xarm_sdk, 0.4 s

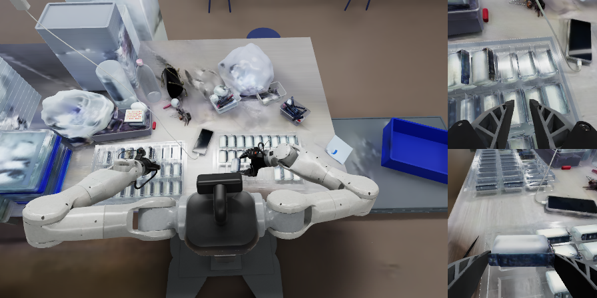R 317 -98 116, 12 77 -63, 99 -16 0, 72. L 326 330 146, 52 -17 -84, -16 -98 10, 18. Camera -164 -14 1232, 46 0 -89, -3 -100 -2
right.set_servo_cartesian([316.9, -97.7, 116.4, -179.7, -51.3, 80.6])
right.set_gripper_position(770)
left.set_servo_cartesian([325.9, 329.5, 145.8, 173.2, -32.2, -5.8])
left.set_gripper_position(197)

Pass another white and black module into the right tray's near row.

right.set_servo_cartesian([308.3, -215.2, 90.2, -180.1, -50.1, 84.6])
right.set_gripper_position(341)
left.set_servo_cartesian([320.5, 450.7, 129.1, 174.0, -31.8, 0.8])
left.set_gripper_position(208)
